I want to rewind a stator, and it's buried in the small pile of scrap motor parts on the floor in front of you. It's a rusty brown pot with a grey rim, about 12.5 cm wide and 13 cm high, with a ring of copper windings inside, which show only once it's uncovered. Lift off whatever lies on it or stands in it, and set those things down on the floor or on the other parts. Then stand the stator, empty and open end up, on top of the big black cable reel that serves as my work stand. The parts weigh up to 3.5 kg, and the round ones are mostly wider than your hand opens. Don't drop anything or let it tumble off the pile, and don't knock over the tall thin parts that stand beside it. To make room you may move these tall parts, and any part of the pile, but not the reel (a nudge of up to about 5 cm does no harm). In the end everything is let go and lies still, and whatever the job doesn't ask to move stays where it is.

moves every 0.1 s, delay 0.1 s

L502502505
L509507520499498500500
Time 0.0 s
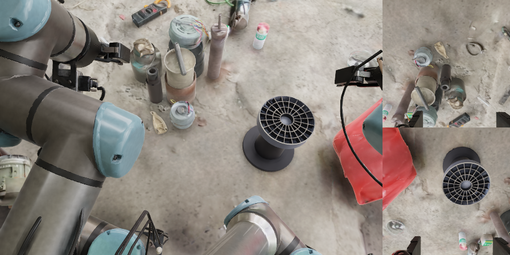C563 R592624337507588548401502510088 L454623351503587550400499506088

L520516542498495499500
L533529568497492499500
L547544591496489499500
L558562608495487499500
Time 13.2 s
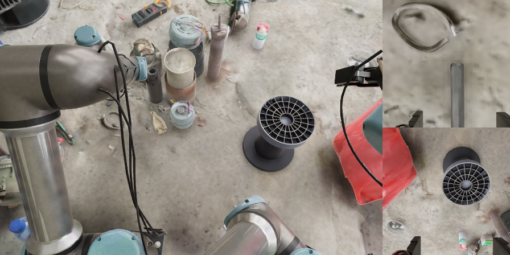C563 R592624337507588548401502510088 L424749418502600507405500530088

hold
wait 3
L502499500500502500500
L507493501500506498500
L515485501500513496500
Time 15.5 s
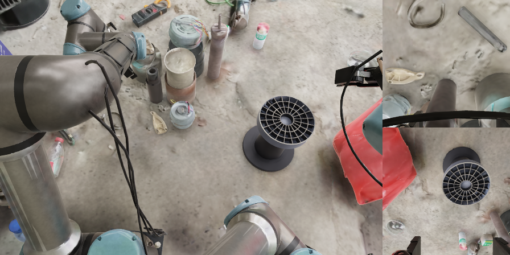C563 R592624337507588548401502510088 L450715416535593508460508592088

hold
L504499501500503499500
L514494504501509498500
L528488507502517495500
L544480510504527493500
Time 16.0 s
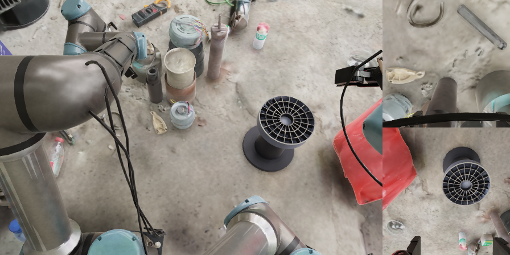C563 R592624337507588548401502510088 L452714416536593507463507593088

L557475512505534490500
L565470512507538488500
L566468511507539487500
L561470509507535488500
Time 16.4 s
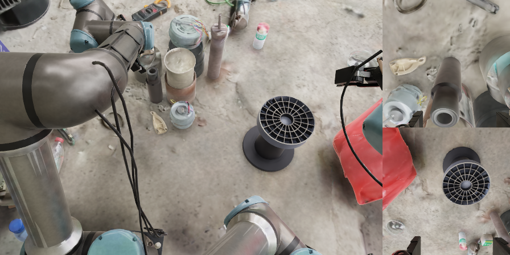C563 R592624337507588548401502510088 L464708419544590501488505599088

L548476506506527490500
L532484504504518493500
L519491502502511496500
L509496501501505498500
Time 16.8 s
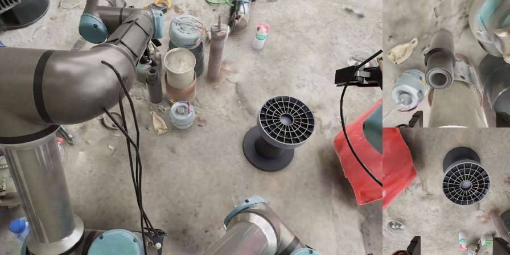C563 R592624337507588548401502510088 L476702420551586494513499599088

L504499500
L502501500
hold
hold
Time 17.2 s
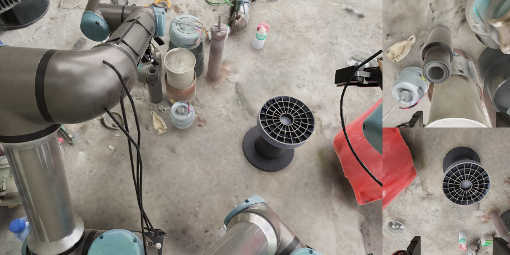C563 R592624337507588548401502510088 L478701420552585493516498599088

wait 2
R500500501
R500501503500501502500
R500501508500503503500
R499502513500505506500
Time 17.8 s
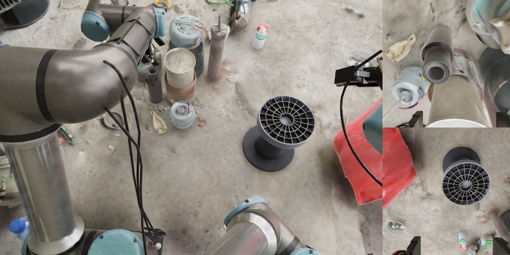C563 R592624337506588548401501511088 L478701420552585493516499599088

R498503520501507508500
R497504526501509511500
R496506532500511513500
R495508537500512516500
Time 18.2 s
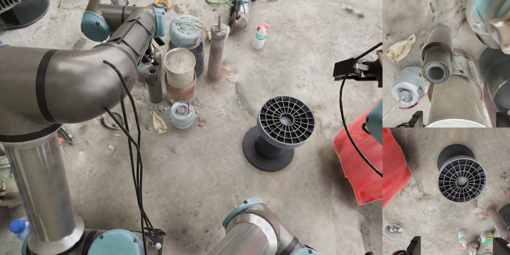C563 R592625341503588548401495516088 L478701420552585493516499599088

R493511542499514518500
R490514548498516520500
R486517552497518521500
R483520557496519523500
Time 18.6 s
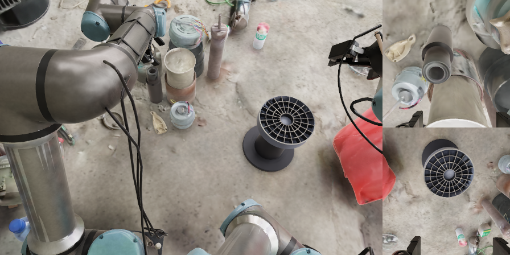C563 R590628351496588547406481527088 L478701420552585493516499599088

R478524560494520524500
R474528563493521525500
R469533565491522525500
R464537567490523526500
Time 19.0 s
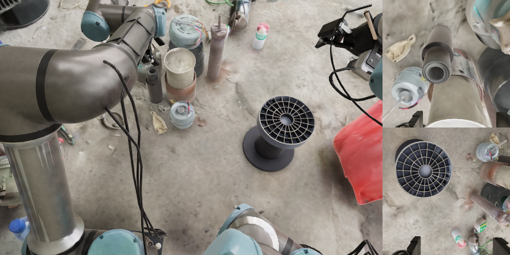C563 R586633365486588545417465543088 L478701420552585493516499599088

R458541568488524526500
R452545567486524526500
R447549566485525525500
R442553564483525524500
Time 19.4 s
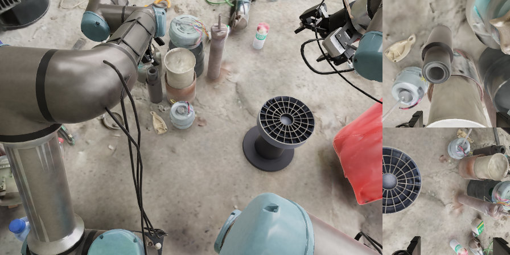C563 R577643381475588540436454561088 L478701420552585493516499599088

R437557561482525523500
R433560557481524522500
R430563552480524521500
R427564547479523520500
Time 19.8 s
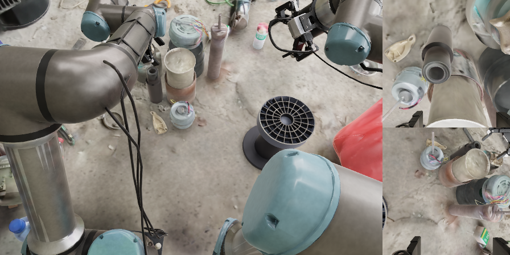C563 R562656396465588534460454579088 L478701420552585493516499599088

R426565542478523519500
R425565537478522517500
R426565532478521515500
R427564526478520513500
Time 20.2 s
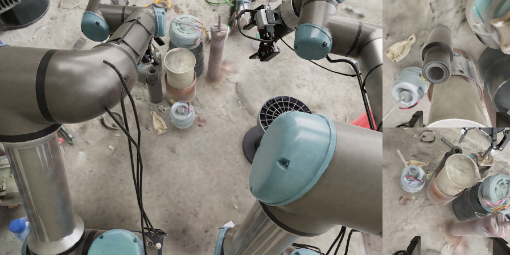C563 R545672407457587526483464592088 L478701420552585493516499599088

R430562521479519512500
R434558517480517510500
R438554513482516509500
R444549509484514507500
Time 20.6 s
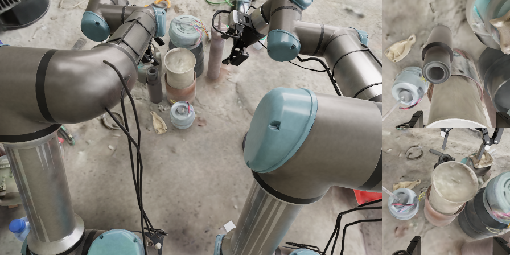C563 R528686413451586518501480598088 L478701420552585493516499599088

R451543506486512506500
R459537504488510505500
R467529502490508504500
R476521502493505503500
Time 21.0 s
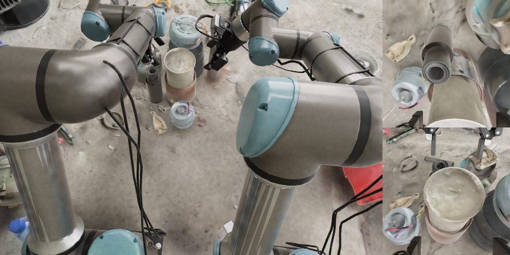C563 R516697414448585513513493599088 L478701420552585493516499599088

R485513501495503502500
R491508501497502501500
R495504501
R498502500
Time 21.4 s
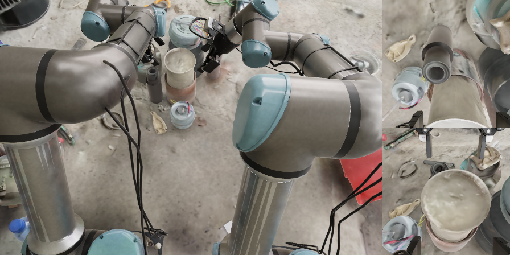C563 R512701415447584510516498599088 L478701420552585493516499599088

hold
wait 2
R497503501 L502503500
R495507502 L504507499
R493510502 L507511499
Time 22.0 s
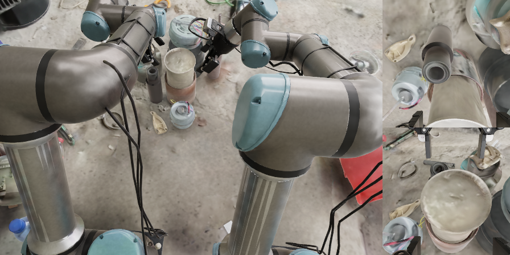C563 R511702415447584510517499599088 L478701420552585493516498599088

R491513503 L509515498
R490514503 L511517498
R489516503 L511519498
R489516503 L511519498
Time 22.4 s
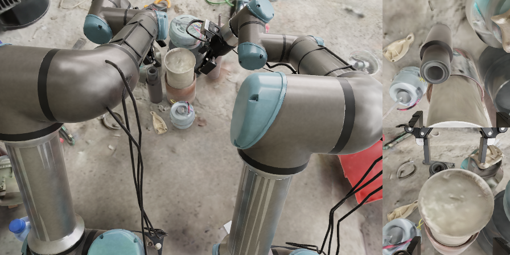C563 R509705415447584510517499599088 L480704420552585493516498599088

R489517502 L511520498
R490516502 L511519497
R491515502 L511519497
R492514501 L509516498
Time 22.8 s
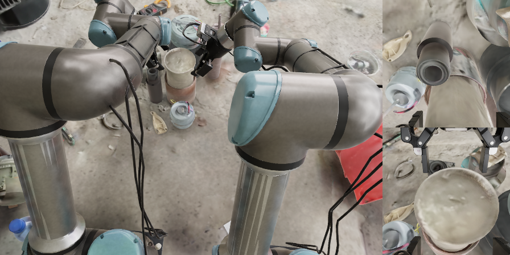C563 R507708416447584510517499599088 L482708420552585493516498599088

R494512501 L508514498
R496509500 L506511499
R497506500 L504509499
R498504500500500500460 L503507499500501500460
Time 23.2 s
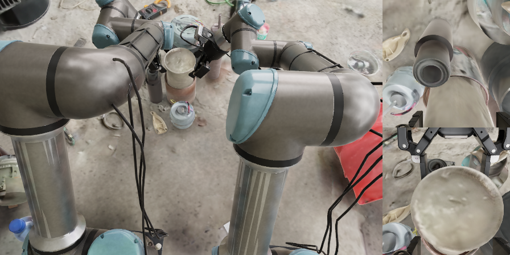C563 R505711416447584510517499599088 L484710419552585493516498599088

R499503500500500500460 L502505499500501500460
R500502500500500500460 L502504499500501500460
R500501500 L501503499
R500499499500500500460 L501502499499500500460
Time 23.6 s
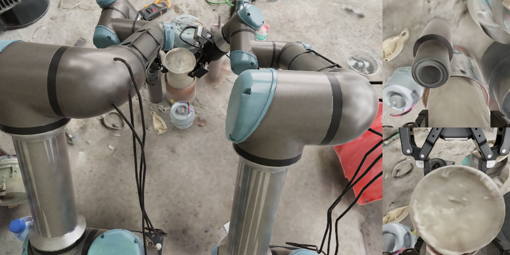C563 R505712416447584510517499599074 L484711419552585493517498599074

R500499499500500500460 L499499498499500500460
R500497499500500500460 L499497498499500500460
R500496499500500500460 L499496498499500500460
R500493499 L500493498
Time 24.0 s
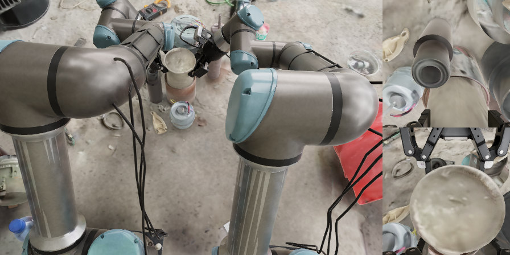C563 R505712416447584510517499599071 L484711419552585493517498599072

R500490500 L500490499
R500485500 L500485500
R500481501 L500481500
R500477501 L500477500
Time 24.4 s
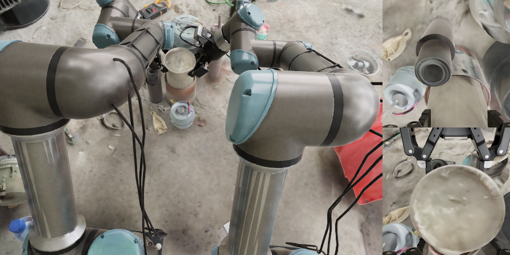C563 R505711416447584510517499599071 L484710419552585492517499599071

R500475501 L500475500
R500473501 L500474500
R500472501 L500473500
R500472501 L500472501
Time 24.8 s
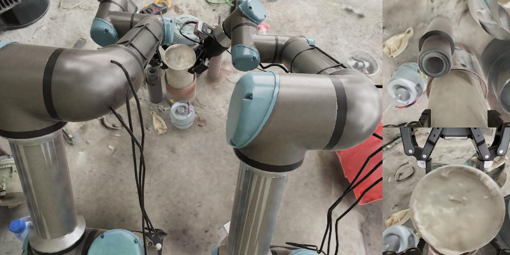C563 R505706416447584510517499599071 L484705419552585492517499599071

R500472501 L501472501
R500478501 L501478501
R500483501 L501484500
R500489501 L501489500
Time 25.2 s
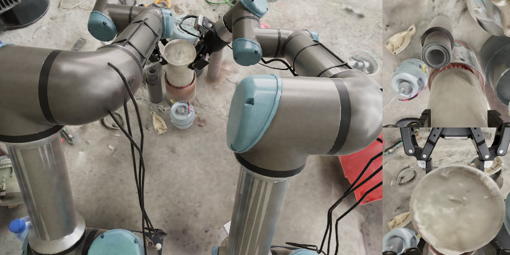C563 R505700416447584510517499599071 L484699419552585492517499599071

R499492501 L501493500
R499494501 L501495500
R499495501 L501496500
R499496501 L501496500
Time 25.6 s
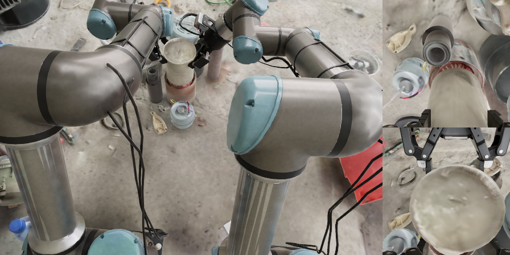C563 R505699416447584510517499599071 L484698419552585492517499599071

R499496501 L501496500
R499496501 L501497500
R499496501 L501497500
R499496501 L501497500
R499496501 L501497500
R500496501 L501497500
R499496501 L501497500
R499496501 L501497500
R503494500 L504494500
R506491500 L507492499
R511489499 L512489499
R515487499 L516487498
R518488498 L520488497
R521490497 L522490497
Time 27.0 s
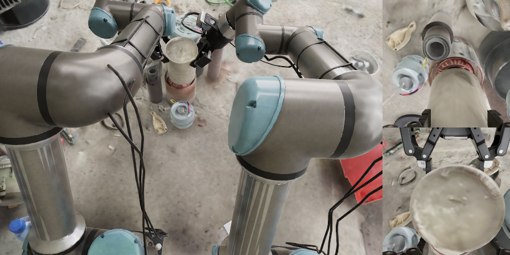C563 R507697416447584510517499599071 L486696419552585492517499599071

R522491497 L524491496
R522493497 L524493496
R523494497 L524494496
R523495497501499500490 L524496495
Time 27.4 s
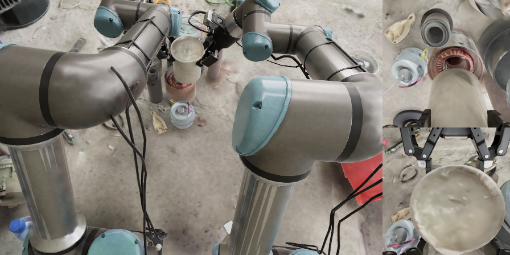C563 R512696415447584510517499599071 L491695418551585492517499599071

R524496496 L525497495500499500490
R523497497 L525498495
R523498497501498500490 L525498495
R523498497 L525498495500498500490
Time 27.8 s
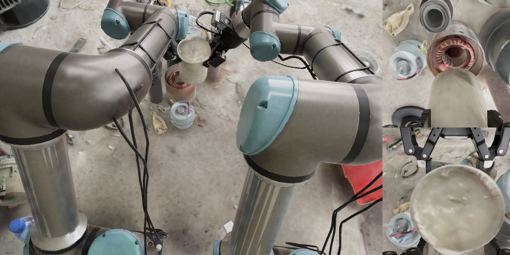C563 R518695414447585510516499599071 L497694417552585493516499599071

R524498497 L525498495
R523498497 L525498495
R524498497500498500490 L525498495
R523498497500498501460 L526498495500498499490
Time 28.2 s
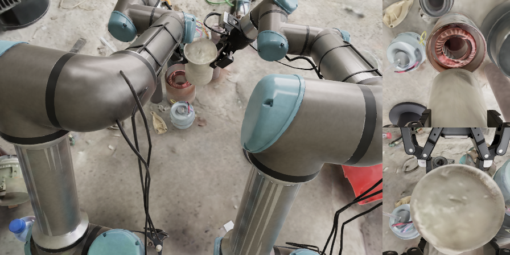C563 R524696413447585509515499599068 L502695416551586493515499599069

R523497497500498501460 L527498494500498499460
R522497497501498501460 L527498494500498499460
R522497497501498501460 L527499495500499499460
R521499497 L527500495500499499460
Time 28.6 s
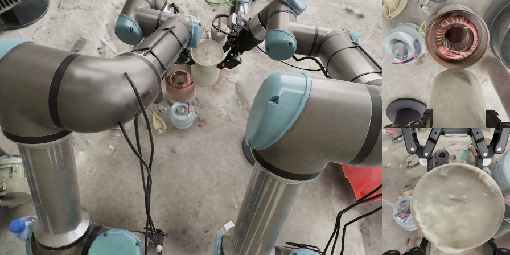C563 R530696412447585508514499599066 L508695415552585494513499599067

R521500497 L527501494
R520501497501498501490 L526502494500499500490
R520503497 L526504494
R519505497 L525507494500499500490
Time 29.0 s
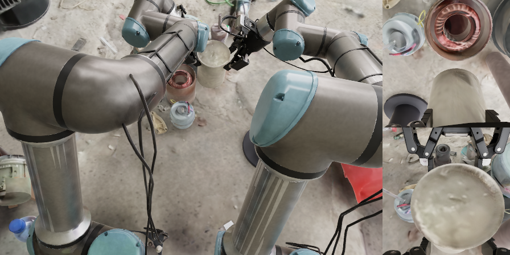C563 R535697412447585508513499599065 L513696414552585495512499599067

R519507498500498500490 L524509495
R517509498 L523510495500499499490
R516512498500498500490 L522513495500498499490
R515514498 L521515495
